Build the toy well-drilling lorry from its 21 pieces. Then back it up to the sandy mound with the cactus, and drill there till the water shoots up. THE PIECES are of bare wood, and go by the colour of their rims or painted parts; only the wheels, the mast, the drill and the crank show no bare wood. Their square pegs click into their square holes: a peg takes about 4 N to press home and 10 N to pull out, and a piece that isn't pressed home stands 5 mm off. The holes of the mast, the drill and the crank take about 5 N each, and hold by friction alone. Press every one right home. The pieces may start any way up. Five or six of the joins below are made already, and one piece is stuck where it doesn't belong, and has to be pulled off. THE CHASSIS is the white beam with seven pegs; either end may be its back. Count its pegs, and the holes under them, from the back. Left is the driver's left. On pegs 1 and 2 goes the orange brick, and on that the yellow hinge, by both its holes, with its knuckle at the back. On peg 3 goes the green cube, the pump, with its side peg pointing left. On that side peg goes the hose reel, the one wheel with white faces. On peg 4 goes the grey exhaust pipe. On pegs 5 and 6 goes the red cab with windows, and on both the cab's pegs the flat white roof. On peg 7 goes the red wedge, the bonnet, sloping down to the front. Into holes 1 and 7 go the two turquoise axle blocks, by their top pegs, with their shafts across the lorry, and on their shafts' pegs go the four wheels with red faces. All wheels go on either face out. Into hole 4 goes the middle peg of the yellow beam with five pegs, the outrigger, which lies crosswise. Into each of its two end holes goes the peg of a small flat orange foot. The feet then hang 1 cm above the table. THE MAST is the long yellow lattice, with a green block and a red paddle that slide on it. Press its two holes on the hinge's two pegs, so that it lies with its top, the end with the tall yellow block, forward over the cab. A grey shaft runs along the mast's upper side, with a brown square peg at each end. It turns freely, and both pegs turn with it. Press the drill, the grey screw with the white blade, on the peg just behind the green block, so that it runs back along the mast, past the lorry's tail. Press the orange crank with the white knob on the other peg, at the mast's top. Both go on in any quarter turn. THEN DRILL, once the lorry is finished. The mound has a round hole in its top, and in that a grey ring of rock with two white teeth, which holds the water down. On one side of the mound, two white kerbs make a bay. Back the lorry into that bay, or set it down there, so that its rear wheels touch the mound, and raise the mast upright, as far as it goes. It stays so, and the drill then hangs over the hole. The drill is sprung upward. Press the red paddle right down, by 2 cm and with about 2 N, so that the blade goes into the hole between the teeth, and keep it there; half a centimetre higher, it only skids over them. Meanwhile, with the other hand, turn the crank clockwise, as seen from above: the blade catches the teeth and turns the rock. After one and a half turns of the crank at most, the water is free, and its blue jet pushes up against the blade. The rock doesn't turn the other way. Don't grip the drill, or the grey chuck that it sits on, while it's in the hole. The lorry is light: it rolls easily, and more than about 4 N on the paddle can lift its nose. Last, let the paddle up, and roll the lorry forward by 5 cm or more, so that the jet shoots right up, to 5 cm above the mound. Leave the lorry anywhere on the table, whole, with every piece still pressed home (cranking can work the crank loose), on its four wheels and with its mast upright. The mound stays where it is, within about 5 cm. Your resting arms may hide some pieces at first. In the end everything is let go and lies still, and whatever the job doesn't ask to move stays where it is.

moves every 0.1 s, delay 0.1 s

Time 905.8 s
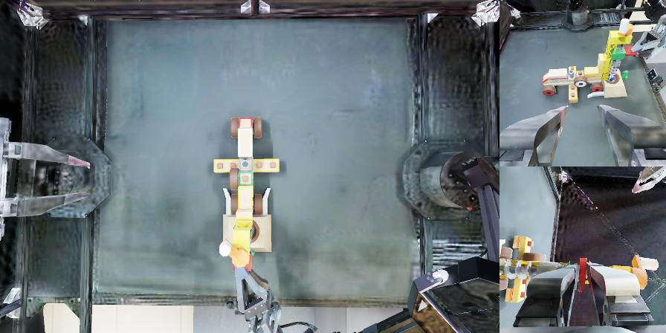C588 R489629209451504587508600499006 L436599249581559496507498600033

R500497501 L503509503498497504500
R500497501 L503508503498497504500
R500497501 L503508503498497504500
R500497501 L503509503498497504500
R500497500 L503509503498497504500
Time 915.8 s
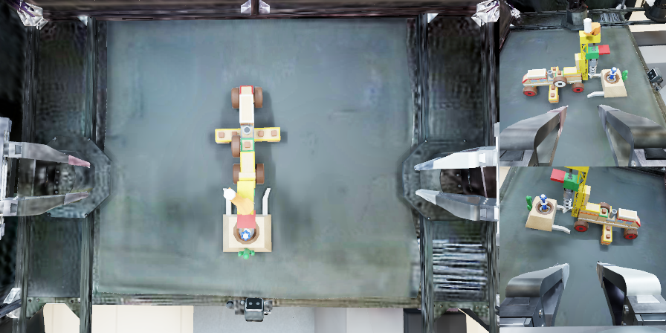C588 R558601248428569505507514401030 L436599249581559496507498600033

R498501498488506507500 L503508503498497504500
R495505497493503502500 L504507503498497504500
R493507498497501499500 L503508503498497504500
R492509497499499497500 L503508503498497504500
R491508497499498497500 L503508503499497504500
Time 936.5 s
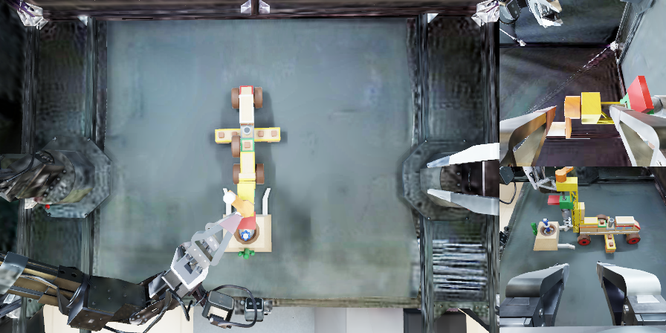C588 R560599249420560503497501400030 L491614234577500564500400500060

R491508497500498496500 L459500533485484508500
R492508497500498496500 L455501559477479512500
R491508498500498496500 L454505569472477513500
R491508497500498496500 L453508567468479512500
R491508497500499496500 L452511560466481511500
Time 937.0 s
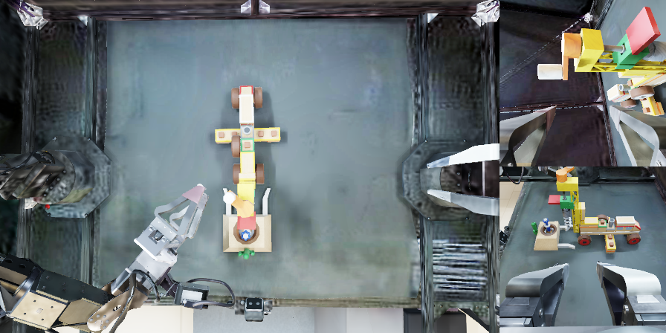C588 R560599248420560503498501400030 L474615247562530573512405529060

R491508497500499496500 L453511545464485508500
R491509496500498496500 L453511533462487505500
R491509497500498496500 L455507519461491500500
R491509497499498496500 L457504509461494497500
R491509497499498496500 L462498498462497493500
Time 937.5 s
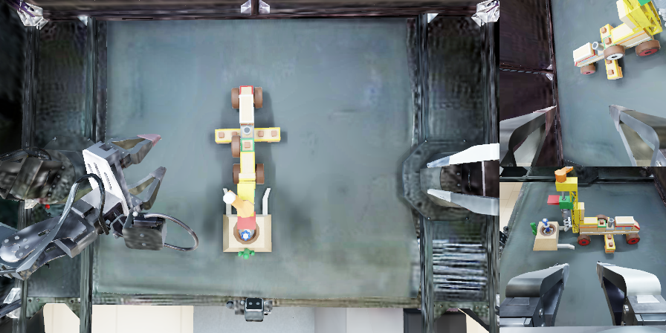C588 R560599248420560503497501400030 L455616260549570552511436576060

R492508498500499496500 L465493492464498490500
R491509498500498496500 L470486486466500485500
R491509497500498496500 L474481482468501483500
R491508497500498496500 L479478482474501483500
R491509497500499496500 L483479483478501484500
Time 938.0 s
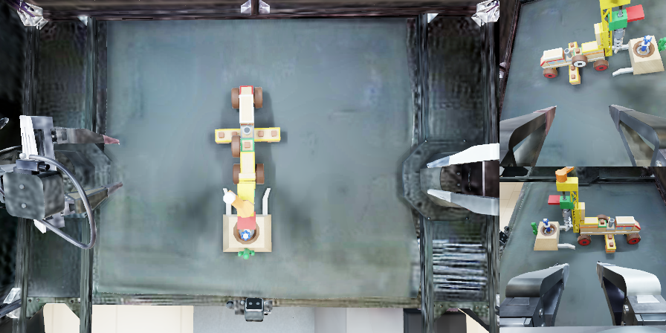C588 R560599249420560503497501400030 L441608255566574512504480598060

R491508497499498496500 L488484486484501487500
R491509497500498496500 L492488490488500490500
R491509498499499496500 L498496495493500496500
R491509497500498496500 L502502498496500500500
R491509497500498496500 L503507502498499503500
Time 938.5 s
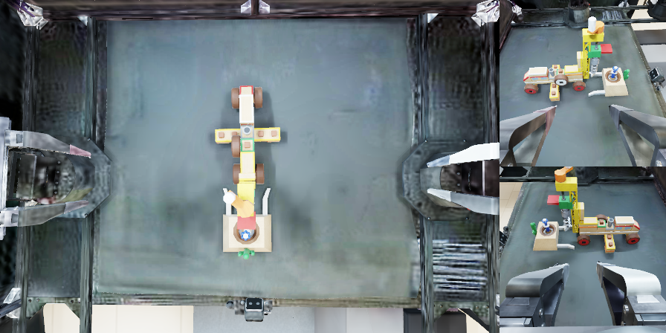C588 R560599249420560503497501400030 L436600249580560497505498600060

R491509497500498496500 L503507502499499503500
R491509497500498496500 L503508501499499503500
R491509497500498496500 L504507501499498503500
R492508497500498496500 L504507501499499503500
R491509497500498496500 L504508500499499503500
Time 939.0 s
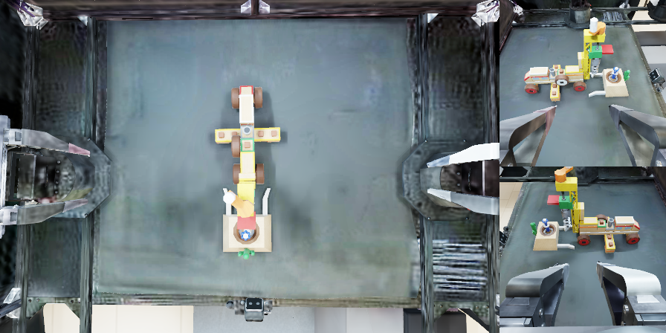C588 R560599249420560503497501400030 L436599250580560497505499600060

R491508497499498496500 L504507501499499503500
R491509496500498496500 L504507502499499503500
R491508497500498496500 L504507501499499503500
R491509497500498496500 L504507502499498503500
R491509497500498496500 L504508501499499503500
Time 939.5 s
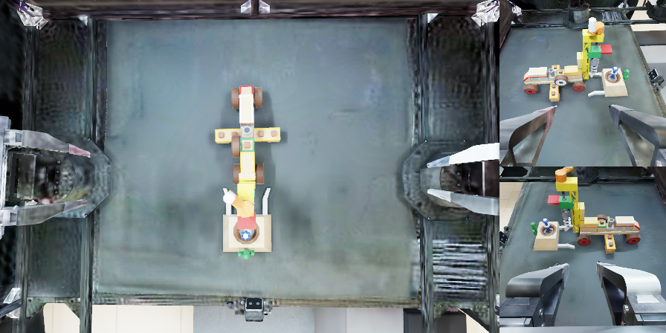C588 R560599248420560503497501400030 L436599249580560497505499600060

R491509498500498496500 L504507500499499503500
R491508497500498496500 L504507501499499503500
R492508498500499496500 L504507500499499503500
R491509498500499496500 L504507501499499503500
R491508497499498496500 L504508500499499503500
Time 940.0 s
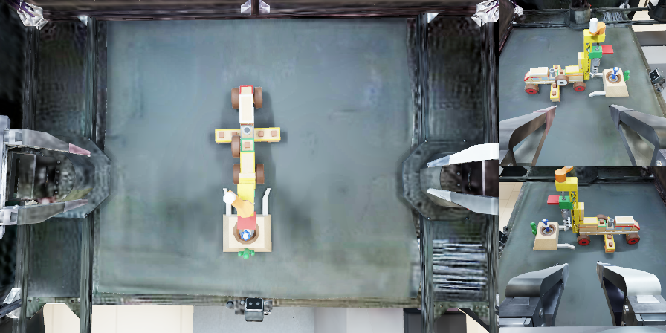C588 R560599249420560503497501400030 L436599250580560497505499600060

R491509496499498496500 L504508501499499503500
R491508497500498496500 L504507500499499503500
R491508497500498496500 L504507501499499503500
R491509497500498496500 L503507501499499503500
R491509497500498496500 L503507501499499503500
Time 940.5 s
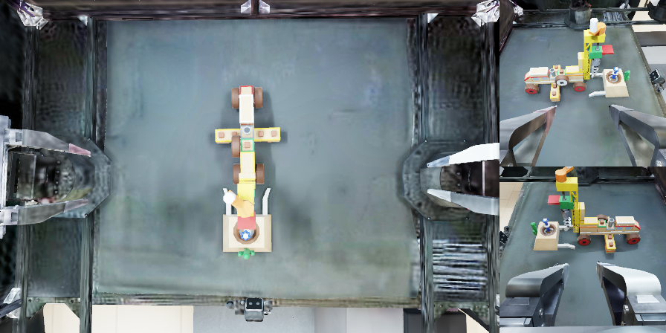C588 R560599249420560503497501400030 L436599250580560497504499600060

R491509497500498496500 L504508501499499503500
R491509497500498496500 L504508501499499504500
R491509497500499496500 L504507501499499503500
R491509497500498496500 L504507501499499503500
R492508496500498496500 L504507502499499503500
R491509498500498496500 L504507502499499503500
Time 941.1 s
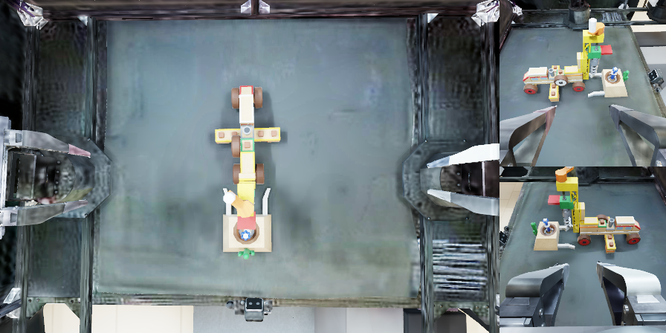C588 R560599248420560503497501400030 L436599249580560496505499600060

R491509498500498496500 L504507502499498503500
R491508497500498496500 L504507501499499503500
R491508498500499496500 L504507501500499503500
R491509497500499496500 L504507501499499503500
R491508497499498496500 L504507501499499503500
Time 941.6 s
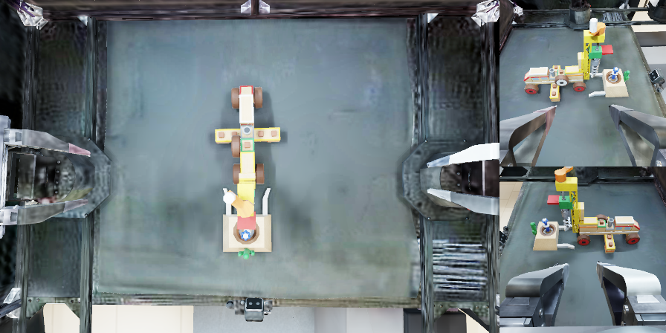C588 R560599249420560503497501400030 L436599250580560497505499600060

R491509496499498496500 L504507501499499503500
R491509498500499496500 L504507501499499504500
R491509497500498496500 L504507501500499504500
R491508496500498496500 L504507501499499503500
R491509497500498496500 L504507501499499503500
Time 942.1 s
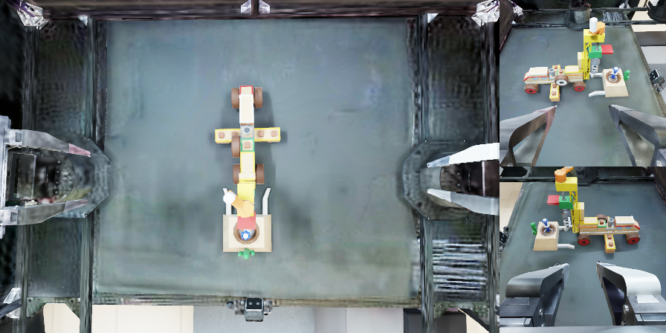C588 R560599249420560503497501400030 L436600249580560497505499600060

R491509497500498496500 L504508501499499503500
R492509497500498496500 L504507502499499503500
R491509497500498496500 L504507502499499503500
R491509497500498496500 L504507502499498503500
R491509497500498496500 L504507502499498503500
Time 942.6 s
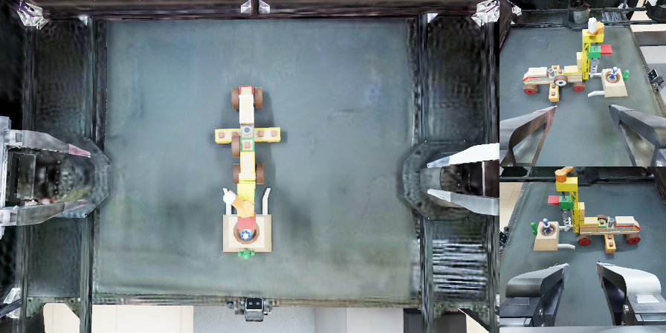C588 R560599248420560503497501400030 L436600249580560497505499600060

R491509497500498496500 L504507501499499503500
R491509498500498496500 L504508501499499503500
R493507498500499497500 L504507501499499503500
R494507499500499497500 L504507501499499503500
R494507498499499497500 L504507501499499503500
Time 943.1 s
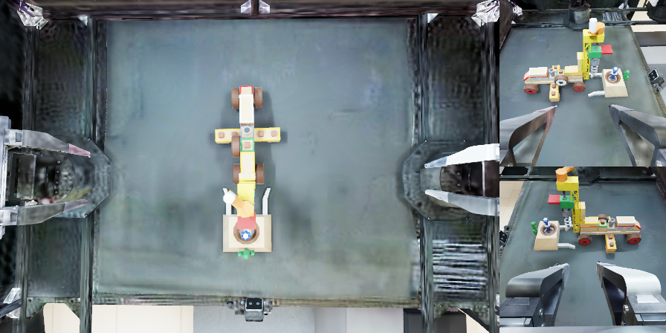C588 R560599248420560503498501400030 L436600249580560497505499600060

R494507498499499497500 L504507501500499503500
R494506499500499497500 L504507501499499503500
R494507499500499496500 L504507500499499503500
R494507499500499497500 L504507501499499503500
R494507499500499497500 L504507501499499504500
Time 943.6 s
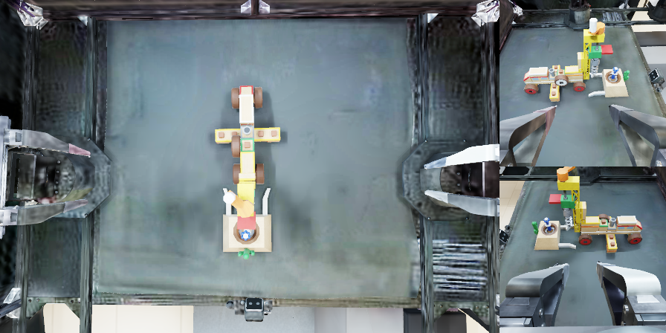C588 R560599248420561502498501400030 L436600249580560497505499600060

R494507499500499497500 L504507501499499503500
R494506499500499497500 L504507501499499503500
R494506499500500497500 L504507502499499503500
R494506499500499497500 L504507502499499503500
R494506498500499497500 L504507502499498503500
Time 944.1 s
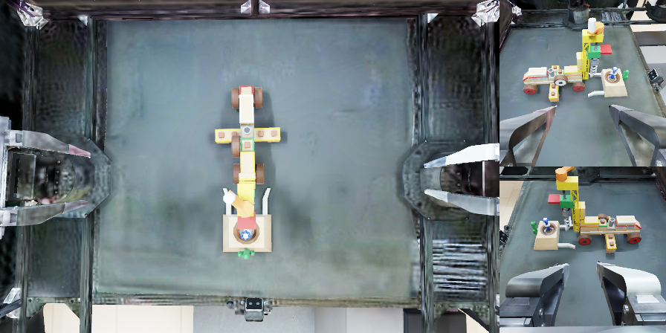C588 R560599248420561502498501400030 L436600249580560496505499600060

R494506498500499497500 L504506501499499503500
R494506498499499497500 L504507501499499503500
R494506497499499497500 L504507502499499503500
R494506498499499497500 L504507502500499503500
R494506499500499497500 L504507502499498504500
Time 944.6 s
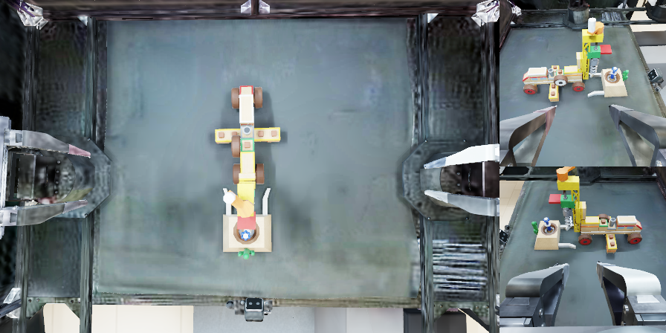C588 R560600248420561502498501400030 L436600249580560496505499600060

R494506499500499497500 L504507502499498503500
R494507499500499497500 L504507500499499503500
R494506499500499497500 L504507500499499503500
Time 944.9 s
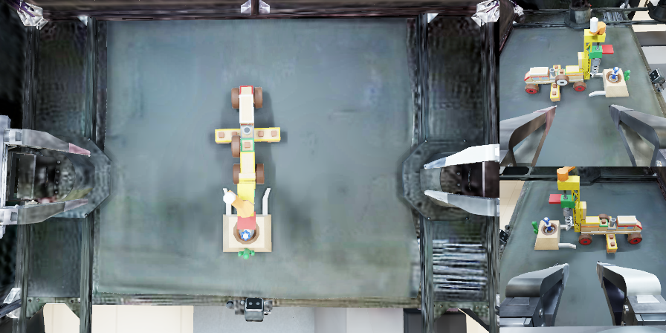C588 R560600248420561502498501400030 L436600250580560497504499600060

done
